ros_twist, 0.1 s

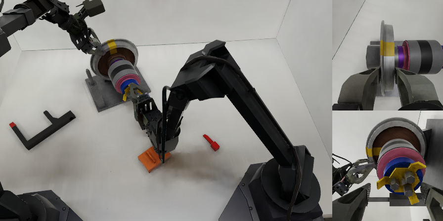R 360 34 123, 95 32 0, -1 1 -100, 67. L 516 125 181, 14 -47 -87, -95 -30 1, 23. Camera -119 -3 715, 56 -8 -83, -15 -99 -1

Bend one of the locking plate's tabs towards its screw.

right_twist: {linear: {x: 0.000, y: 0.006, z: -0.002}, angular: {x: 0.00, y: 0.00, z: 0.00}}
right_gripper: {position: 0.068}
left_twist: {linear: {x: 0.000, y: 0.000, z: 0.000}, angular: {x: 0.00, y: 0.00, z: 0.00}}
left_gripper: {position: 0.001}
